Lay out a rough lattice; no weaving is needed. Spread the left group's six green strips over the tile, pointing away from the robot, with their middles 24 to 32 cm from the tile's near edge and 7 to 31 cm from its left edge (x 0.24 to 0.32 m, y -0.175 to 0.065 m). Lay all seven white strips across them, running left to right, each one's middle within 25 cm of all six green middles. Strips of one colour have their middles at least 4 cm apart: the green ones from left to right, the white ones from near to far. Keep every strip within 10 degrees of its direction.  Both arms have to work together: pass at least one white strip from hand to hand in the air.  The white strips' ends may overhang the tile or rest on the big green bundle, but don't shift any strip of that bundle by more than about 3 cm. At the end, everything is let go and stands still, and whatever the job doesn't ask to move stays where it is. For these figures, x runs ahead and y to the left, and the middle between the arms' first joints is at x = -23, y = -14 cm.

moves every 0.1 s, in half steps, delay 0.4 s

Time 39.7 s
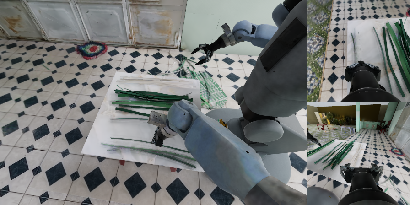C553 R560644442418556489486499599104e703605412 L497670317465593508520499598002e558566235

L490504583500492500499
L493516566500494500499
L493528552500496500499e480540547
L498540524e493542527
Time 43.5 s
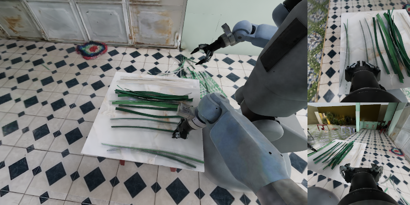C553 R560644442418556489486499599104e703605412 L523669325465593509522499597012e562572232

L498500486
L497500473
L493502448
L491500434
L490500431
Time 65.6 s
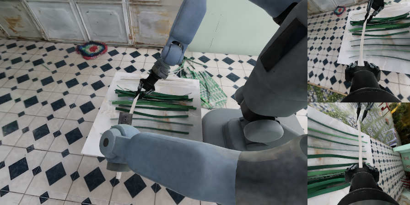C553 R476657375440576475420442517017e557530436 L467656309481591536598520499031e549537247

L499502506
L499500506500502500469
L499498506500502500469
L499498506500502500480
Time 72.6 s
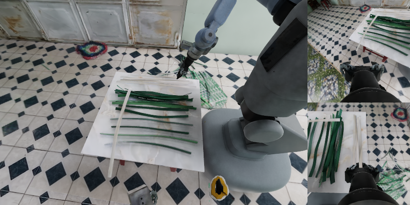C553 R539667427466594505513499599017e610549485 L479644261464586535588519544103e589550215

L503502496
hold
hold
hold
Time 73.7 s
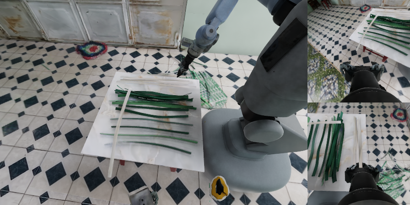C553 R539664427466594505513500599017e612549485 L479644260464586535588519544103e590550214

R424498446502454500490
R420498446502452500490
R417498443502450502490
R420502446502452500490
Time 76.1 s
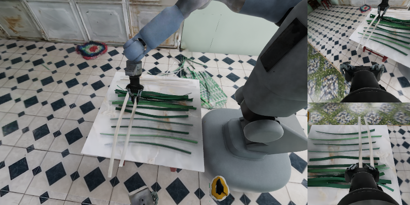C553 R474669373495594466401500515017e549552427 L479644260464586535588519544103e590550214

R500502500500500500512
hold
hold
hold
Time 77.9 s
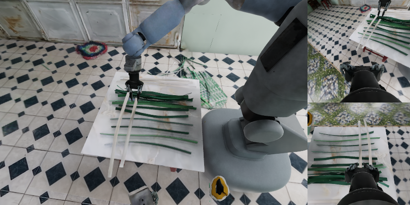C553 R474661375494594468401499516029e551548432 L479644260464586535588519544103e590550214

R548496563502556502500
R546498561502556502500e544460548
R545500569504554503500
R544504577505556505500
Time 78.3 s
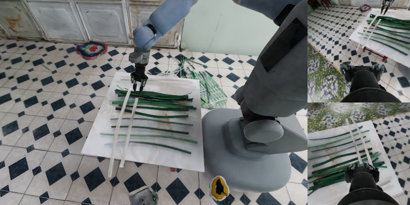C553 R478658387481595474412496548029e559545447 L479644260464586535588519544103e590550214

R544512575503558505500e540496539
R544522564502556502500e525494523
R540530572506556503500
R535534567506550503500
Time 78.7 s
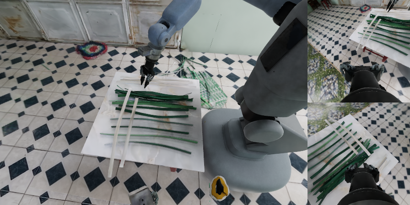C553 R486658402470594486441493580029e569541459 L479644260464586535588519544103e590550214

R535538555502542500500
R527530543502534500500
R522524538502528502500
R516516523500518502500
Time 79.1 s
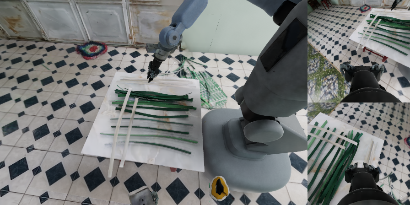C553 R493663416464593503479489597029e574542465 L479644260464586535588519544103e590550214

R513512517500512500500
R505504505
hold
hold
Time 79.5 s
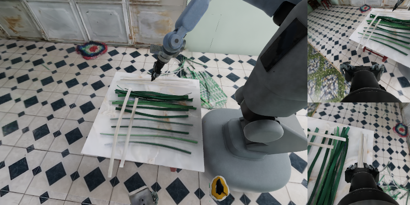C553 R498668424464593512502488599029e576546467 L479644260464586535588519544103e590550214

hold
R502510500
R504520501
R504528503
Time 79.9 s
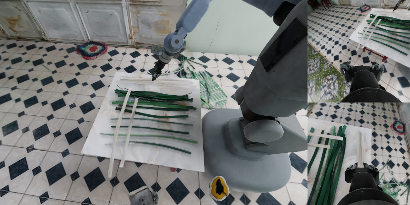C553 R499669426465593513505488599029e576547467 L479644260464586535588519544103e590550214

R503530505
R503522505
R503514505
R500506502
R500504502
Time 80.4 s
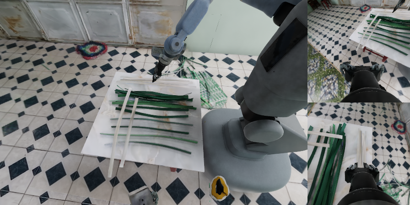C553 R500673426465593513506488599029e576548467 L479644260464586535588519544103e590550214

R500502502500500500471
R500502502500500500471
R500500502500500500481
R500500502500500500485
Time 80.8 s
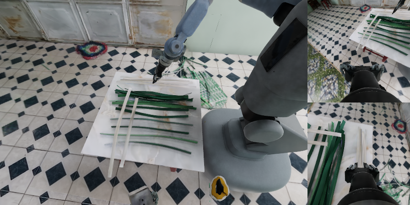C553 R500676426465593513506488599029e575550466 L479644260464586535588519544103e590550214

R500500502500500500485
R500500502500500500485
R500492502
R500482502
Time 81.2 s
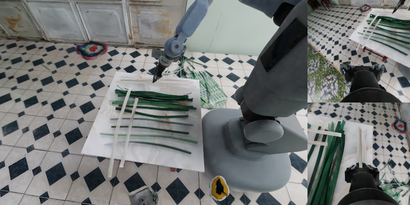C553 R500676426465593513506488599016e575550467 L479644260464586535588519544103e590550214

R500466500
R500456498
R497462495e514492511
R497472495e511498508
R499486496
R500494498
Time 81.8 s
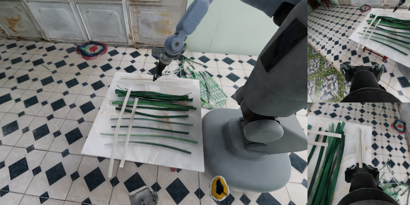C553 R500672427466593513506488599016e576548467 L479644260464586535588519544103e590550214

R498494498
R498494498
R498496498
R498496498
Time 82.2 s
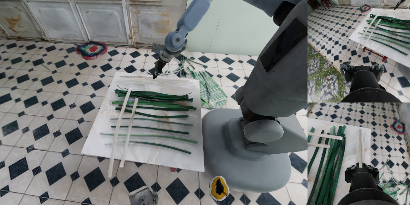C553 R500668427465593513506488599016e578547469 L479644260464586535588519544103e590550214

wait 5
R500486500
R500474500
R494462487500494500490
R493458472500488500490
R486472441502474500490
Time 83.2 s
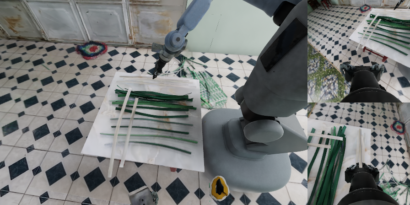C553 R500667426465593513506488599016e579546469 L479644260464586535588519544103e590550214

R484490414502460498490
R484502396500452498490
R479502397500452498490
R482502395502452498490
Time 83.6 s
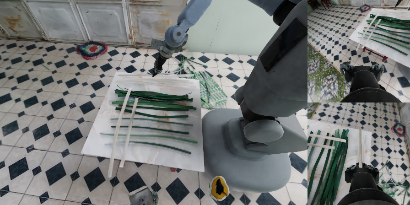C553 R499660423465593512499487599016e579543468 L479644260464586535588519544103e590550214

R482502395502452498490e448480438
R484502394501450496490e449474432
R480500403505452497490
R478500405504454499490
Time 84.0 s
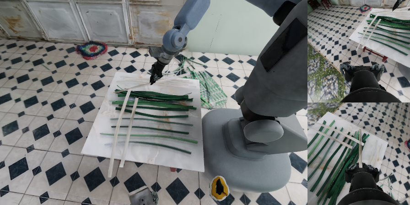C553 R496659403464593500466486593016e571541461 L479644260464586535588519544103e590550214

R477502399502452498490
R477502397500452498490e459482412
R477502399502452498490e458478401
R474500406504452499490
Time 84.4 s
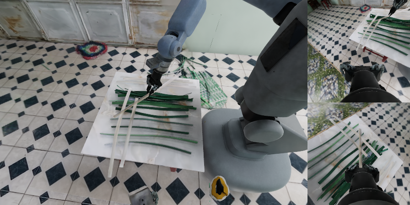C553 R492659381468594489435486575016e561538448 L479644260464586535588519544103e590550214

R472500406502454498490
R472502414502460500490
R477506425502464500490
R481526444502472498490
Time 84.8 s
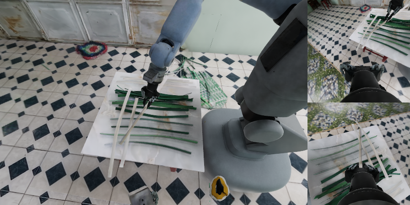C553 R489659359476595479412488546016e553535430 L479644260464586535588519544103e590550214

R483544458502478500490
R493554483502490500490e488562486
R499552496e491560505
R500538498
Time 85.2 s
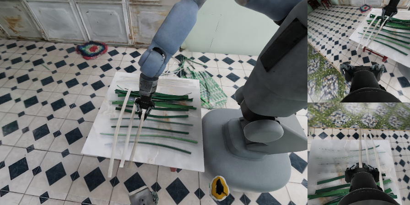C553 R485660341483595474402488518016e548537415 L479644260464586535588519544103e590550214

R500526500
R498512500
R500506498
R500502498500498500515
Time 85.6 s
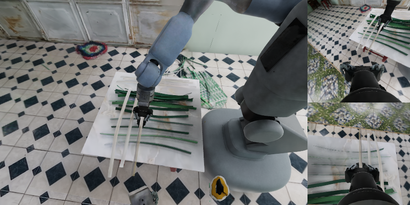C553 R484669337485595474401488511016e546546410 L479644260464586535588519544103e590550214

R500504498500498500515
R502504500500500498513
R502504500
hold
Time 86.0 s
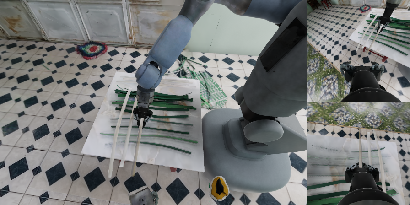C553 R483671337485595473401488512017e546548410 L479644260464586535588519544103e590550214

hold
hold
hold
hold
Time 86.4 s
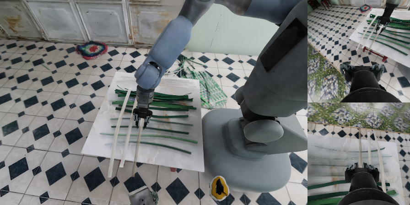C553 R483671337485595473401488511030e546548410 L479644260464586535588519544103e590550214

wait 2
R502488500
R502474502
R510466522498510502500
R521464540496520501500
R547470571494532497500e528484608
R561472584492540497500e539488629
R571474596490544496500
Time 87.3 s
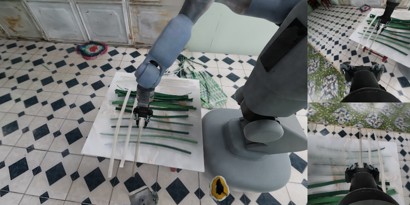C553 R484669338485595473402488513030e546547413 L479644260464586535588519544103e590550214

R575472592490544496500
R573474596490546496500
R573474596490546496500e576482602
R571480596490546496500e580478591
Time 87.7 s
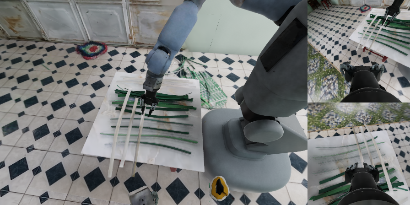C553 R492663355479594475409490539030e553544433 L479644260464586535588519544103e590550214

R568486601492546499500
R569496605492546497500
R570498601490546496500
R567506603490548498500e602502568
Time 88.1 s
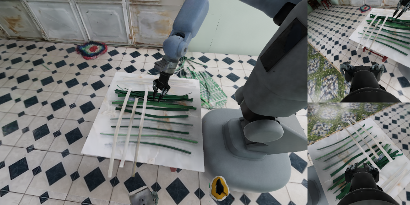C553 R505659375473593477428496569030e567543457 L479644260464586535588519544103e590550214

R569514603492548497500e607508559
R568524601492546497500
R562532596492546497500
R560536586492540497500
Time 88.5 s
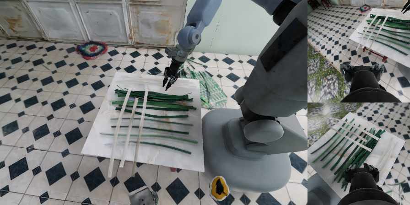C553 R518659397467593482457502590030e587543474 L479644260464586535588519544103e590550214

R552530574494534497500
R540524560496528497500
R532520548496524499500
R521512532496516499500e543518508
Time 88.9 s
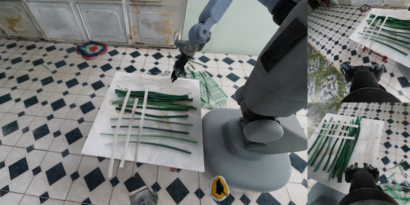C553 R531664418464593488489508599030e607547484 L479644260464586535588519544103e590550214

R515508521498508498500
R501500508
R499500506
R497498504
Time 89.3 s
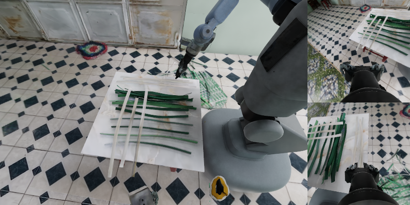C553 R538669429464593492508512599030e620550487 L479644260464586535588519544103e590550214

R497498504
R497498504
R498496502
R498498502
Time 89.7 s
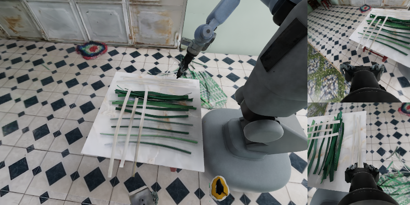C553 R540670431464593492510512599030e623552487 L479644260464586535588519544103e590550214

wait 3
R498510498
R498522498
R501532496
R505536497
R505528497
R504518499
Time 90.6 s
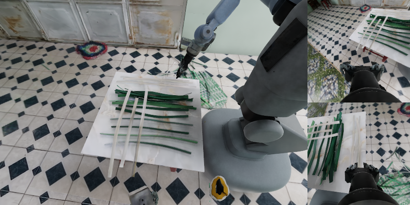C553 R539670431463593493511512599030e622552487 L479644260464586535588519544103e590550214

R502510500
R502506500
R502504500500500500471
R502502498500500500471
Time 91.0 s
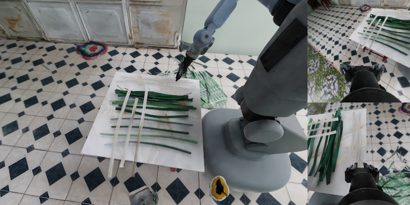C553 R539675430463593493511512599030e618552487 L479644260464586535588519544103e590550214

R504504499500500500480
R504502499500500500485
R504502499500500498485
R504502499500500498485
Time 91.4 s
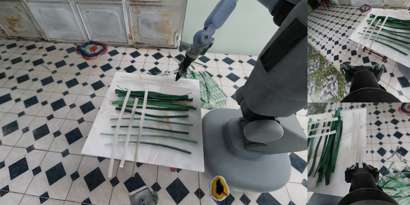C553 R539676430463593493511512599019e617552487 L479644260464586535588519544103e590550214

R502492500
R500482500
R498466500
R494454501e540502505
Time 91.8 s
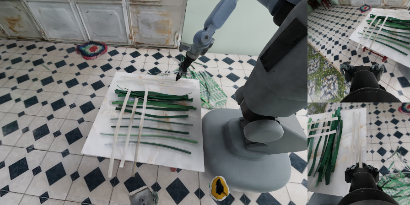C553 R539676430463593493511512599017e617552487 L479644260464586535588519544103e590550214

R490458498e534504504
R492472497
R496486497
R494492501
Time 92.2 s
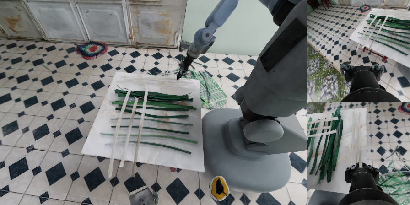C553 R541673430465593493511511599017e620552487 L479644260464586535588519544103e590550214

R493494503
R494494501
R494494501
R492494501
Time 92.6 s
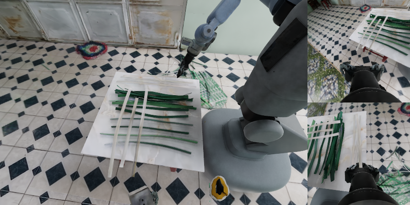C553 R540669430465593493511512599017e624553487 L479644260464586535588519544103e590550214

R494496501
R498498502
hold
hold
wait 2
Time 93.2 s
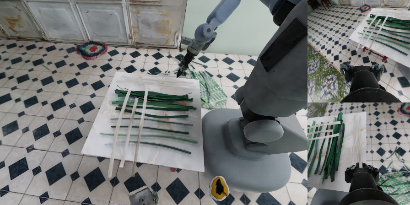C553 R540668430464593493511512599017e624553487 L479644260464586535588519544103e590550214

R500488500
R500474500
R494462489500494500490
R489456482500488500490
R476470465500474500490
R466488451500464500490
R459498442500456500490
R456500440502454498490
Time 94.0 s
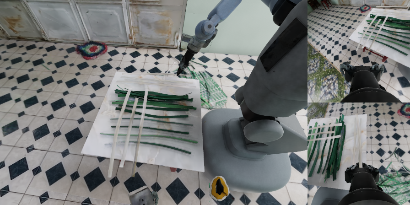C553 R539663429464593492508511599017e625552487 L479644260464586535588519544103e590550214

R454502439502454498490
R454502439502452498490
R458506440503452496490
R454504439503452496490e399464450
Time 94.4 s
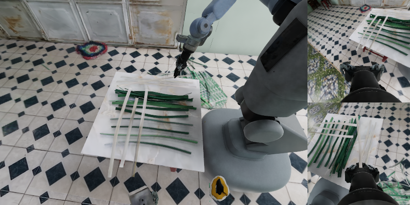C553 R532660419468593483481511597017e615549486 L479644260464586535588519544103e590550214

R454504439502454498490e399458440
R453502445504454499490
R455504445505454497490
R453504445504454499490
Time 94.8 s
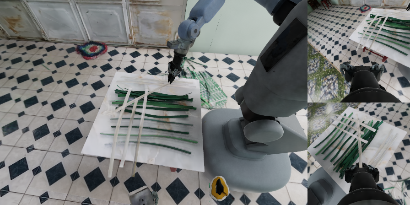C553 R523660405477594474448511585017e596546479 L479644260464586535588519544103e590550214

R453504443502454498490e414466410
R457506444503454496490e418464398
R455502458504458499490
R456502462504464501490
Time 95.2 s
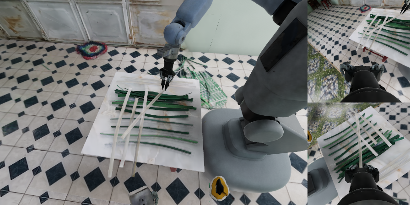C553 R514659392488594469422510561017e577539466 L479644260464586535588519544103e590550214

R467516470504472501490
R475528471502476498490e459512434
R488542488502486498490e471520454
R494548501
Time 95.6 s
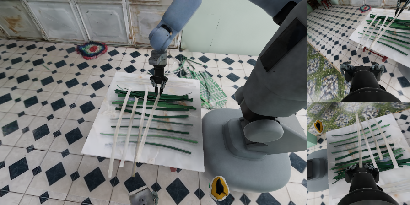C553 R506659379500595468406511532017e562535448 L479644260464586535588519544103e590550214

R501542506
R504528503
R502514502
R501508504
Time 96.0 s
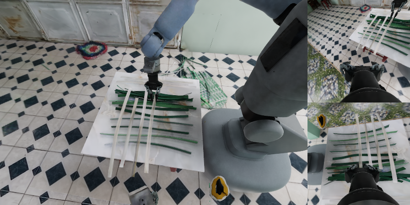C553 R501664374504595469402510519017e555537438 L479644260464586535588519544103e590550214

R502506502500500498514
R504506503500500498514
R506506503500500498512
R506504503500500498505
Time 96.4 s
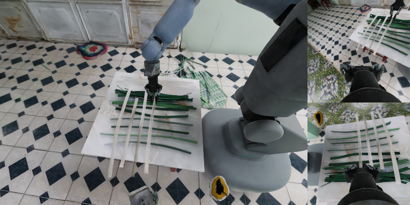C553 R501668374504595469402511519017e554540437 L479644260464586535588519544103e590550214

R504504501
hold
hold
hold
